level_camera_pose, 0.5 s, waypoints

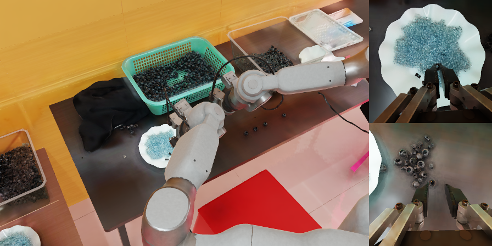R 107 986 873, -28 90 32, 74 -1 67, 27. L -36 980 758, -31 88 36, 75 -1 66, 5. Camera 1031, 0 75 66, 100 0 0
R527747468472590532574499567027 L491745440469588536575499566005

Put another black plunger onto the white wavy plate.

R525748468472591532574500567027 L490746438470588537576500565000
